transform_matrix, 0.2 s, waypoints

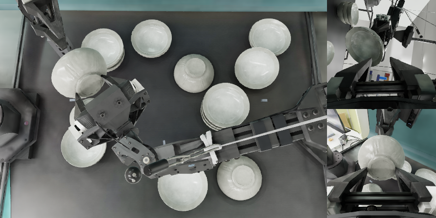R 28 146 252, 73 62 -29, 64 -77 -2, 56. L 117 205 290, -81 -58 -9, 3 -19 98, 37. Camera -162 -4 799, 26 1 -96, 1 -100 -1
right matrix: 0.237 0.641 0.730 0.028 0.172 -0.767 0.618 0.146 0.956 -0.021 -0.292 0.252; gripper: 0.056
left matrix: 0.587 0.026 -0.809 0.117 -0.791 -0.194 -0.580 0.205 -0.172 0.981 -0.093 0.290; gripper: 0.037

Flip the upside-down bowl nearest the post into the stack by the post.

right gripper: 0.015
left matrix: 0.592 0.028 -0.805 0.094 -0.789 -0.185 -0.586 0.189 -0.165 0.982 -0.087 0.289; gripper: 0.038
